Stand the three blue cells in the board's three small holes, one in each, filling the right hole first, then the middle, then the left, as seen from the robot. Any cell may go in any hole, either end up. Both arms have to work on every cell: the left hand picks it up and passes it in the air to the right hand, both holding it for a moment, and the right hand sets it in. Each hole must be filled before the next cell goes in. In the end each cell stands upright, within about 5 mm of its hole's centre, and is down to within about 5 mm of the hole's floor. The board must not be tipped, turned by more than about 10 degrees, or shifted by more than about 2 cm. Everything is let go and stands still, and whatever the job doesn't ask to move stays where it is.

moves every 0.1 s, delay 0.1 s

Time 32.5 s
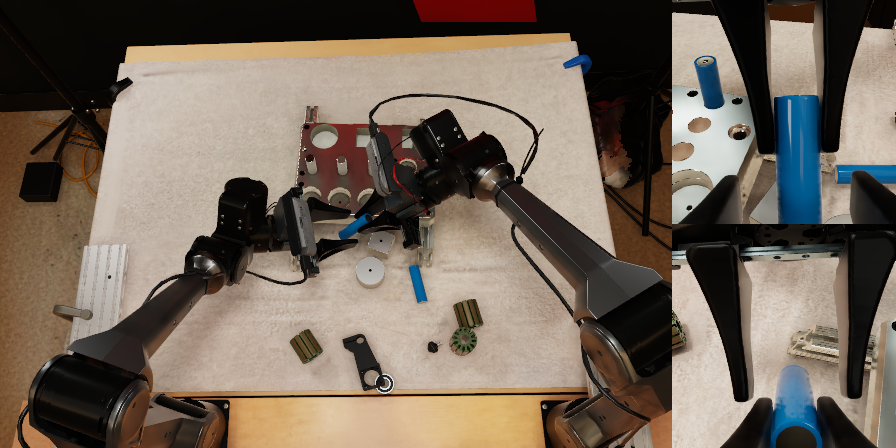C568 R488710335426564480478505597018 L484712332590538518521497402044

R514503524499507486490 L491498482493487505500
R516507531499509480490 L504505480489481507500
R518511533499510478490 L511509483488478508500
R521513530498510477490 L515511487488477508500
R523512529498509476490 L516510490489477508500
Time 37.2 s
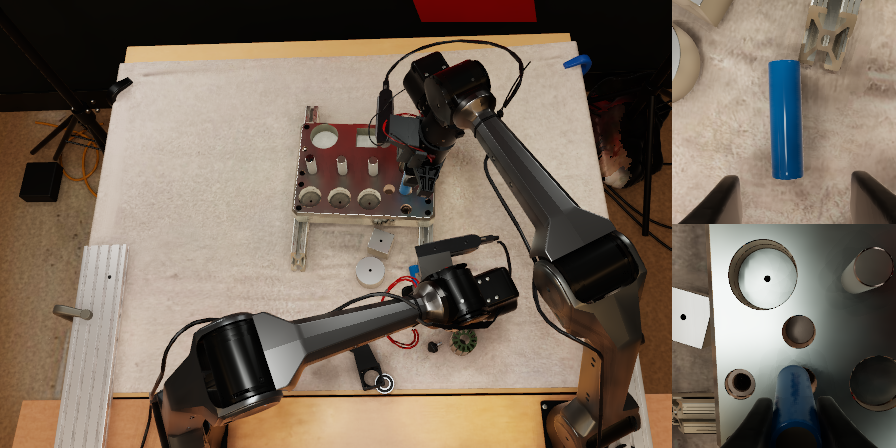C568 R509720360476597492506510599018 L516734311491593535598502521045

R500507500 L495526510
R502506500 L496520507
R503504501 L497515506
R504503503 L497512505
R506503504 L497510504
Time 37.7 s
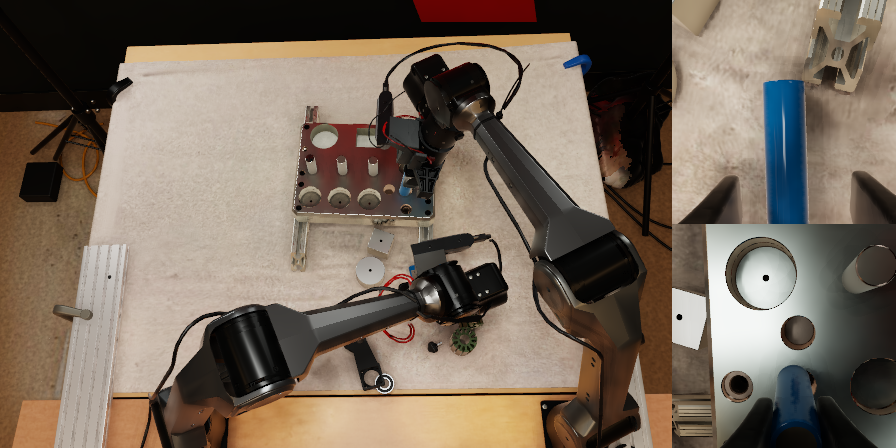C568 R509721360476597492505510599018 L515742313491593535598502521045

R508503505 L496507503
R507503504 L496505502
R505504503 L496504502
R505505503 L496504502
R504508502 L497504502
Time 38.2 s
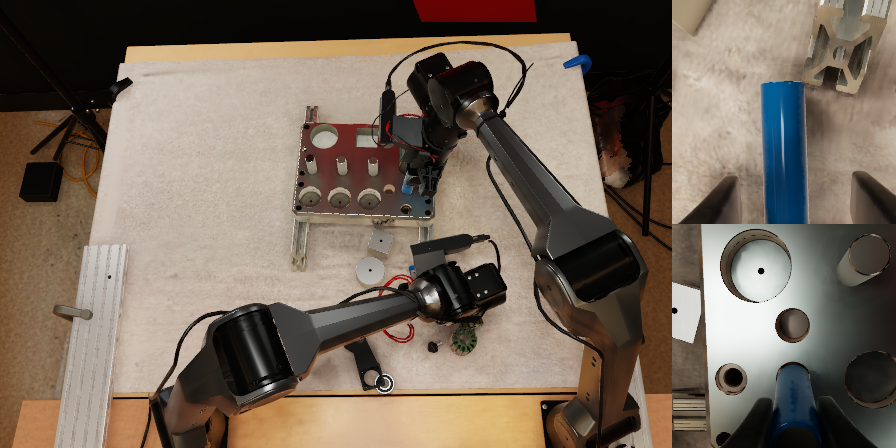C568 R510722360476597492505509599018 L515743313491593535598502521045

R503510502 L497503502
R501511501500501498490 L499501501
R499511500501501496490
R499510500501501496490
R498509500502502494490 L500500500501500500460
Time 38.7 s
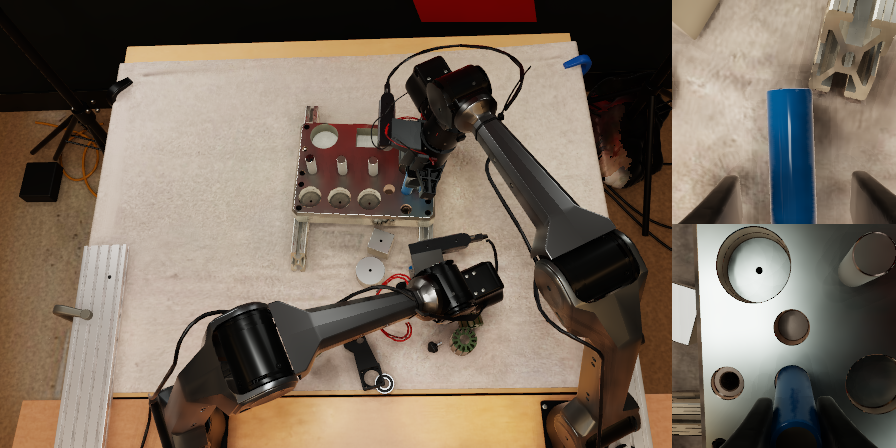C568 R510724360477597493504508600018 L514743314491593535598502520045

R497508499502502493490 L500500500501500500460
R498506500502502495490 L500500500500500500470
R500505500501502497490 L500500500500500500483
R500504500 L500500500500500500483
R499502500 L500500500500500500483
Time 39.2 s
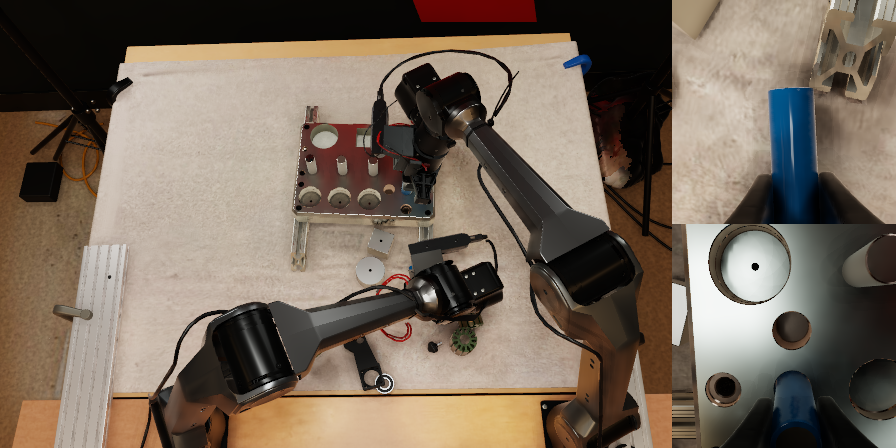C568 R509726360482598496505505600018 L514744314491593535598502520018

hold
hold
R500503500500501499517 L500488500
R500504500500500499517 L500476500
R501504501500500499514 L500468501504507497490
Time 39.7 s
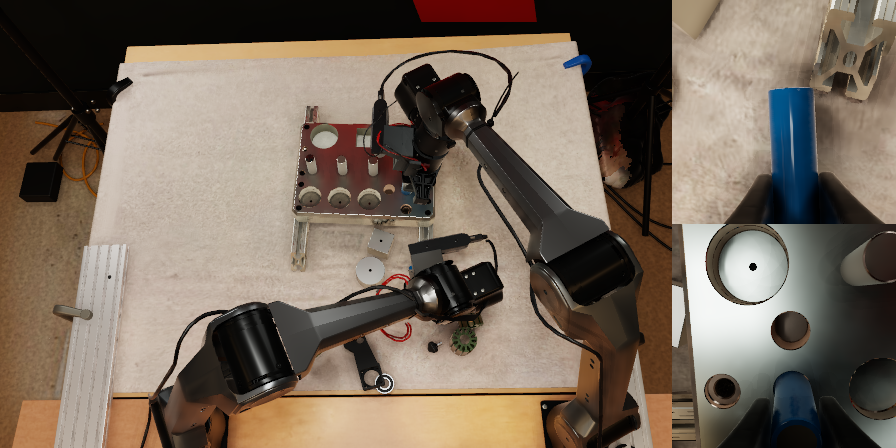C568 R509726360483598496506505600032 L514743314490593534598503520018

R500503500 L501462502508514494490
R500503499 L500463505511520491490
R500503499 L498467506512522491490
R499488499499499504500 L495471507512522491490
R499473499498497507500 L493472509512521491490
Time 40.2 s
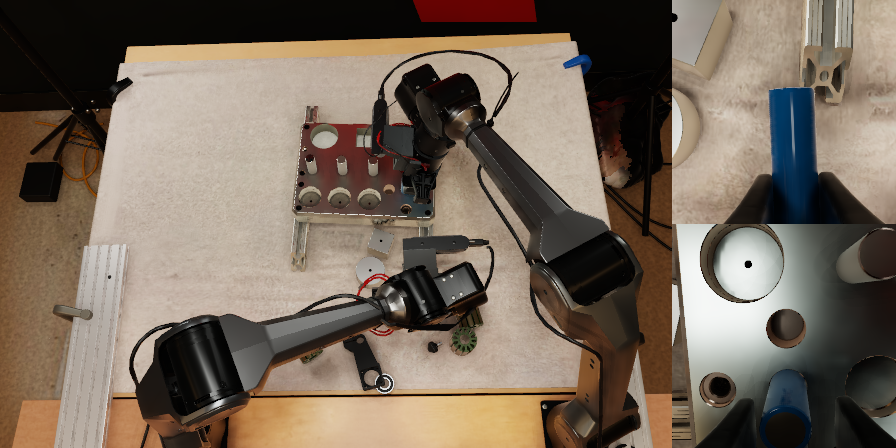C568 R509726360483599497506504600033 L511732314507590544600494495018

R499472499499497507500 L495478508509515493490
R498470498499496510513 L494479509509515493490
R497472497499496511513 L492479509509517492490
R494471494499495513507 L488479510511521491490
R492470492500495514500 L488477511512522490490
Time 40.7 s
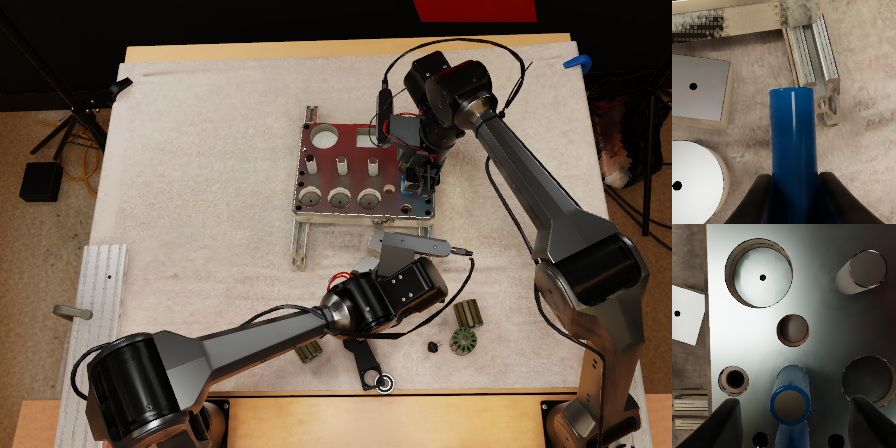C568 R509718360473596493502508600045 L505726318525582551595489471018

R490471489500495514500 L488478511512523489490
R489473487500495514500 L488478511512523489490
R489478484499495514500 L487479510512524489490
R488481483499494514500 L487480510512524490490
R487483483499494514500 L487480510512524490490
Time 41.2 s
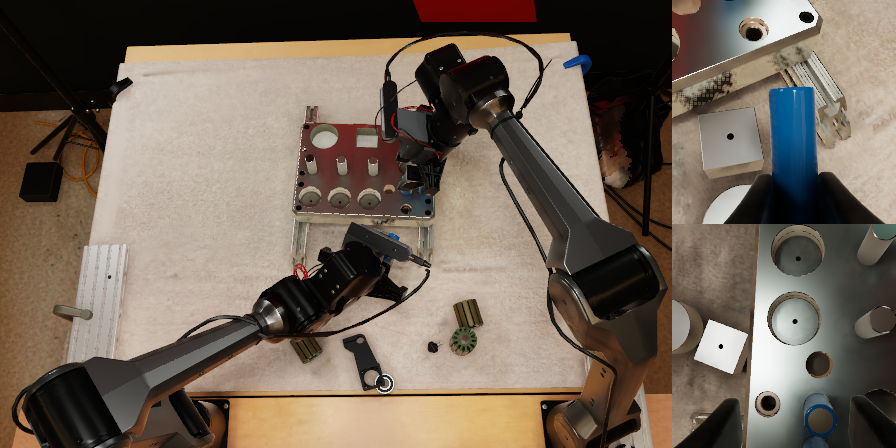C568 R504709355458590491496509600045 L497722323549572550581485443018

R486483484500495514500 L486481510513524490490
R485484483500495514500 L486481510513524489490
R484485482500495514500 L485482510513524489490
R483486482500494514500 L485482509514525489490
R482487481501494514500 L484482508514525489490
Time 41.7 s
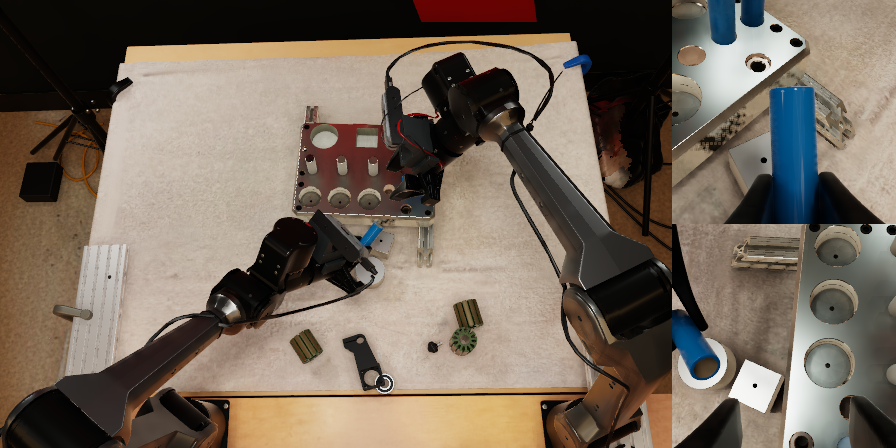C568 R500705349445583487491509599045 L488719328571558540558485420018

R481488480501494515500 L484484508514525490490
R481488480501494515500 L483488508513525491490
R481489481500494515500 L482489508513525491490
R481490481500494514500 L482487509513525490490
R480493482499494514500 L489489506509517492490
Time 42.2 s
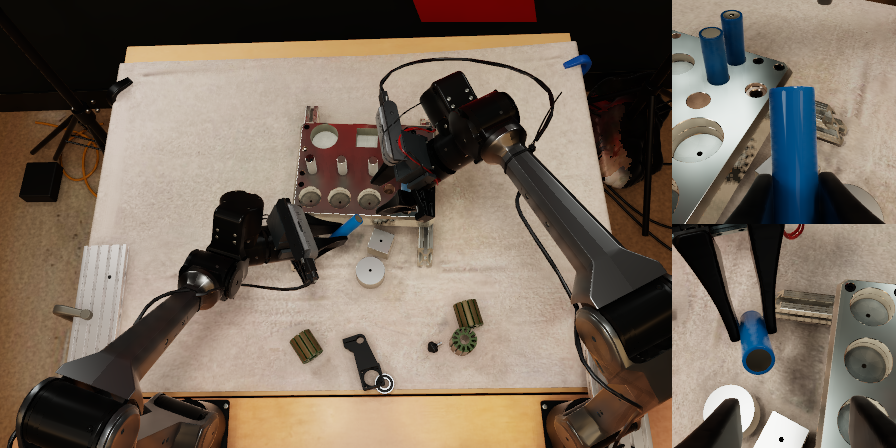C568 R493703342433572484483507598045 L480715332587543524529495404018

R480496483499495514500 L496491502505510495490
R479502487499496511500 L501493500501504497490
R480506491500498507500 L503493500501503498490
R482507494500498504500 L503494500500503498490
R485506495500499503500 L503494500501503498490
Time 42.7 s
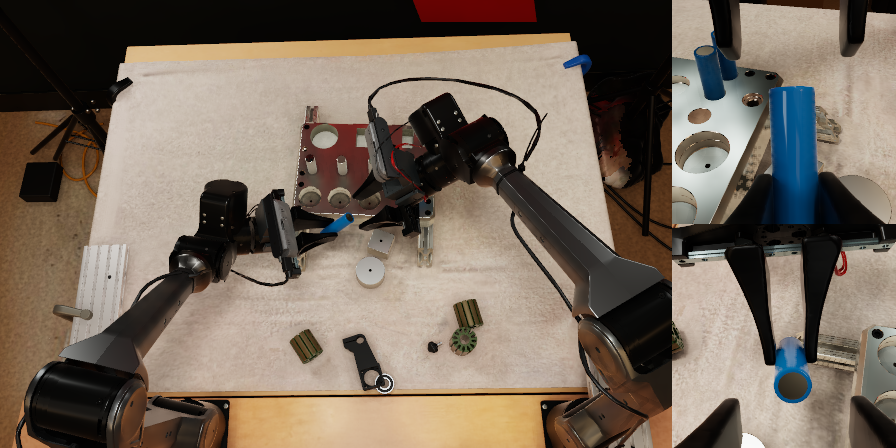C568 R486705337426565481479505598045 L479715333590540519522497402018

R489505496 L502495500
R491506497 L501497500
R492507497
R492507497
R492508497
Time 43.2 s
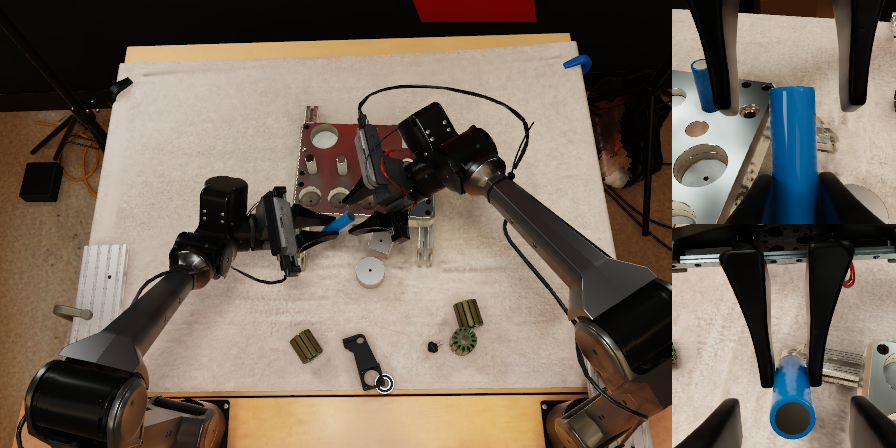C568 R483707337425564481479504598045 L479713333591538517519498402018

R492508497
R494506498
R496504498
R498502499
R498502499
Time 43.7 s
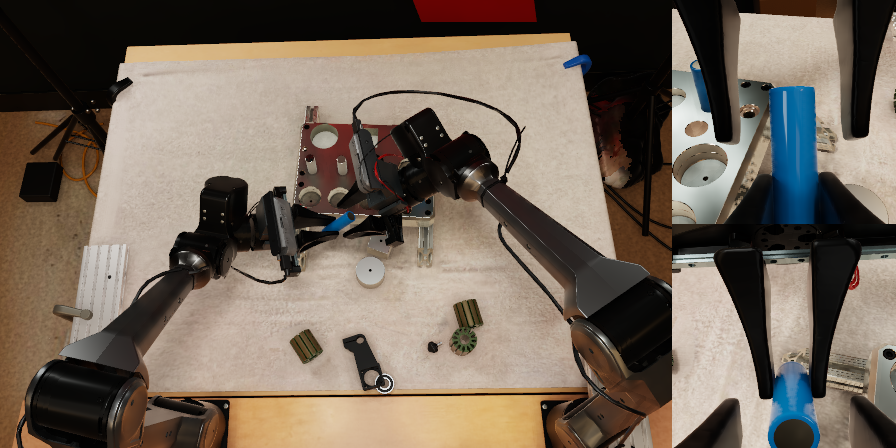C568 R481709336425564481479504598045 L479713333591539517519498402018

R498502499
R499502498
R499501499
hold
hold
hold
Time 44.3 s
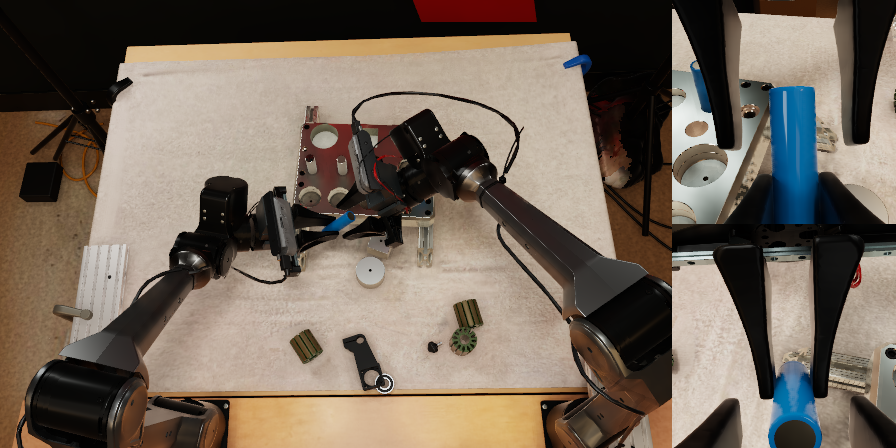C568 R481710336426564481478505598045 L479713333591539517519498402018

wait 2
R500499499500500501460
R500499499500500501460
R500499499500500500469
R500499500500500500483
R500499499500500500483
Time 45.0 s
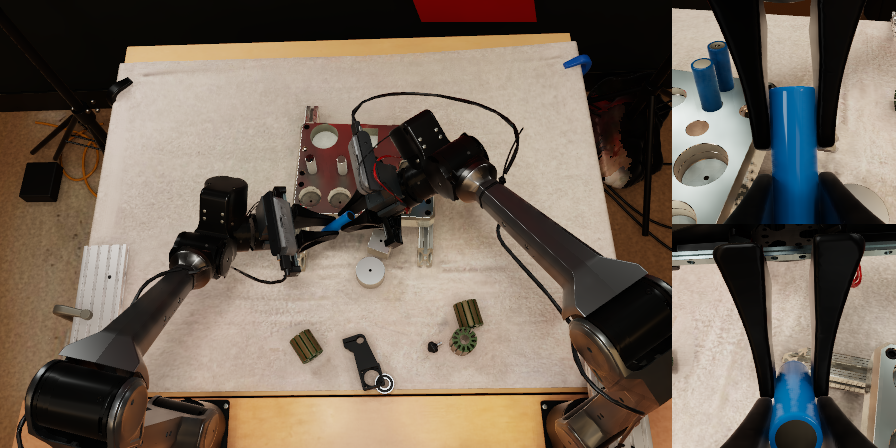C568 R481710336425564481479505598018 L479713333591539517520498402018

R500499499500500500483
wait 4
L501500500500500500528
L501500500500500500528
L501500500500500500522
hold
R501498501
R501498501
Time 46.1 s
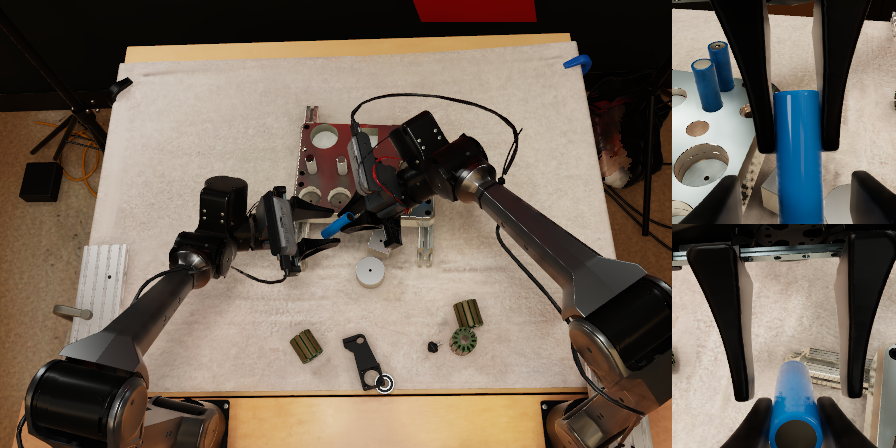C568 R481710336426564480478505598018 L479713333591539517520498402045

R500499501
R505497502 L489496498
R509495503 L478492496
R511498512500502495490 L469488487
R511501522500505489490 L465484479
R508503524500505488490 L471486478
R511509528500507483490 L483491484
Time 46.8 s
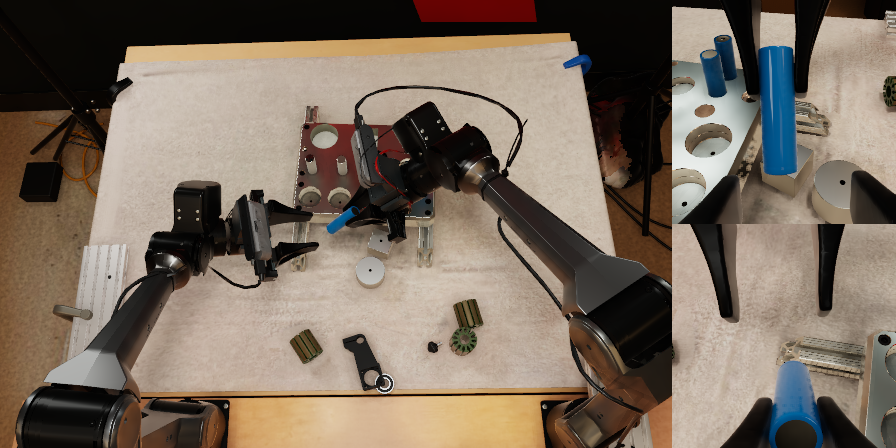C568 R483709339429568482481507598018 L470710329591539518520498402045

R515513530499508480490 L493496492
R520513532499509477490 L498497497
R523512532499510476490 L499497498
R526510529499509476490 L499497498
R528509526499509476490 L499497498
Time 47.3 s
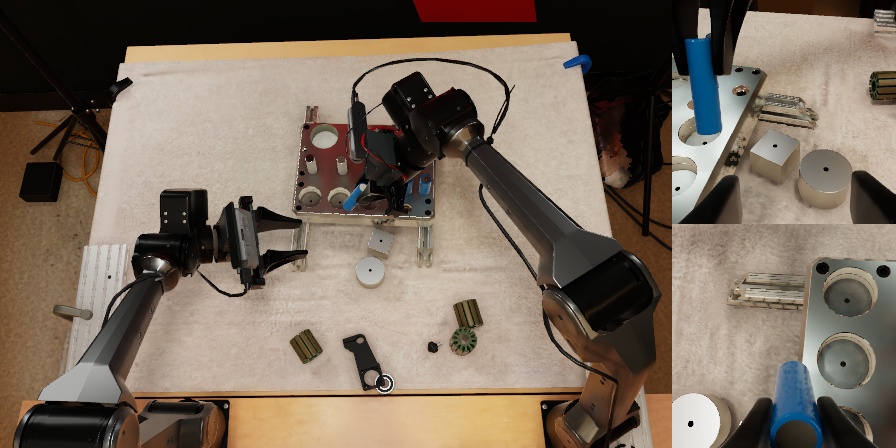C568 R490713351451586488494510599018 L467709327591539517519498402045

R522507518499506482490 L499498499
R521506514499505484490
R520505513500504486490
R520505513500504486490
R518505511500504488490
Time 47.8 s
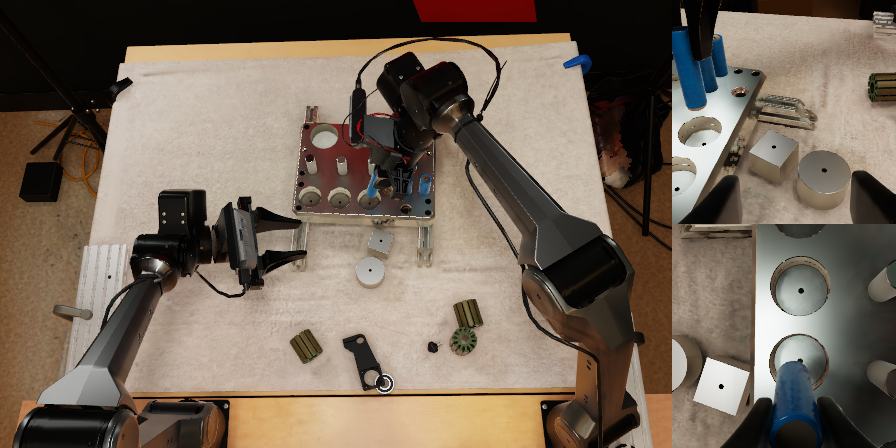C568 R497715357470595490502511599018 L467708326591538517519498402045

R513507509500503492490
R509510507500502495490
R507511507500501497490
R507512507
R507513508
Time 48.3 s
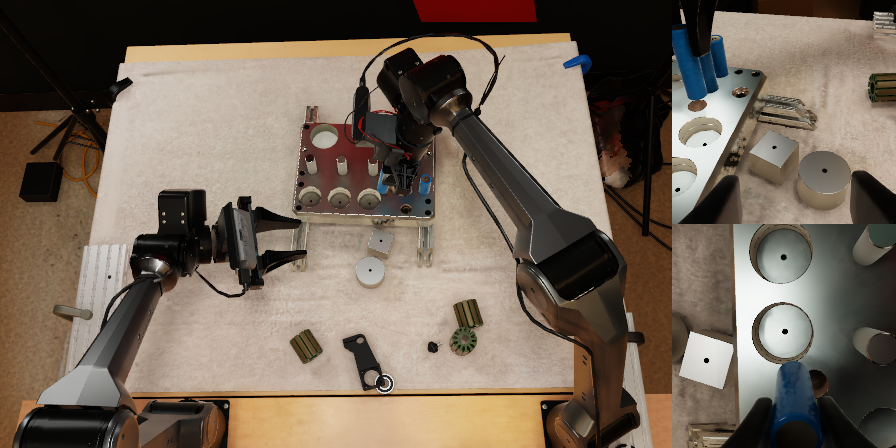C568 R500716358475596491505511599018 L467708327591538517519498402045

R506514507
R505512506
R504510505
R504508504
R504507504
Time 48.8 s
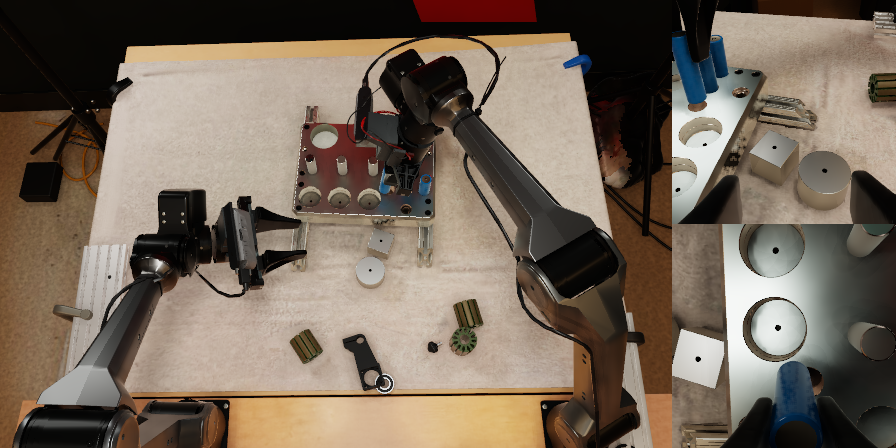C568 R501718359475596491506511599018 L467708327591538517519498402045

R504507504
R504507504
R503506503
R502504502
R501502501
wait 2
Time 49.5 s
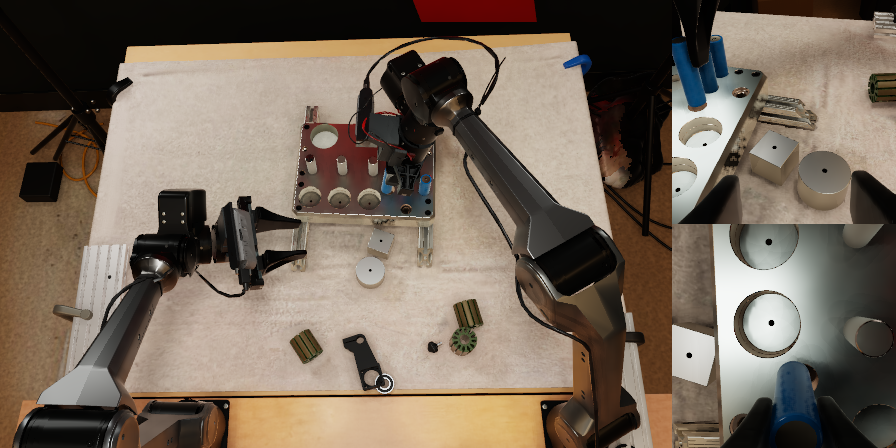C568 R502720360476597491505511599018 L467708327591538517519498402045

hold
R500503501
R500508501
R500509501
R501509500
R502505501
R503502501
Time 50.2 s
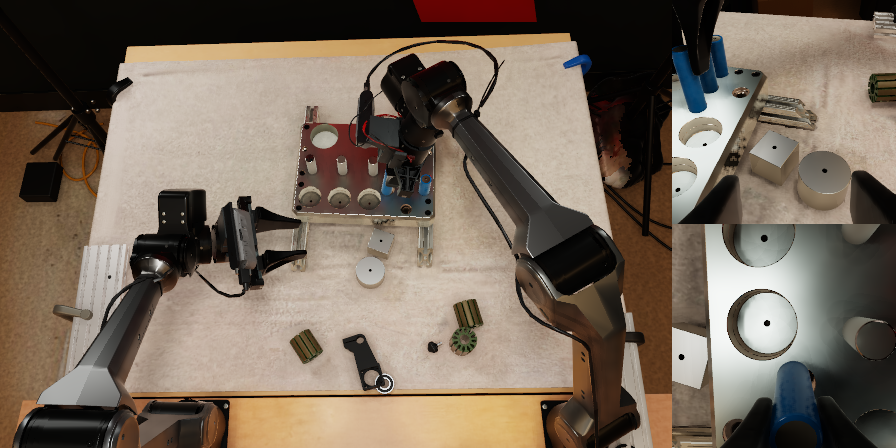C568 R502722360476597491505511599018 L467708327591538517519498402045

R504502502
R506502502
R506502503
R506502503
R505502502
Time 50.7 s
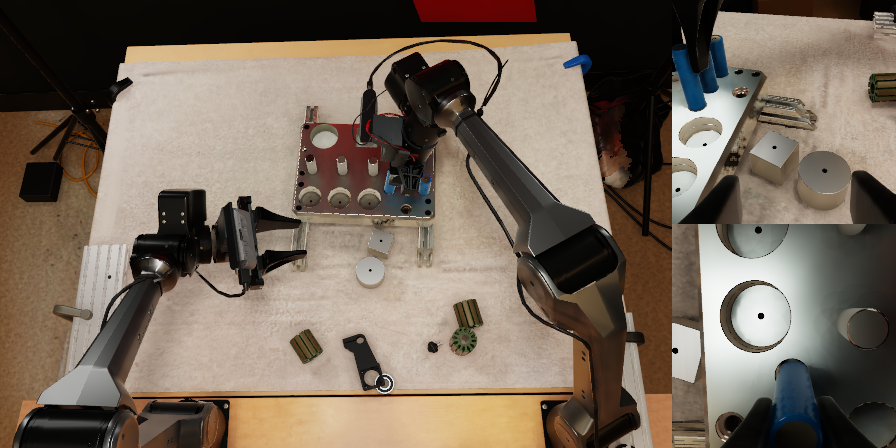C568 R503722361476597491505510599018 L467708327591538517519498402045

R504504502
R504506502
R503509501
R501509500501501498490
R499509499502502496490
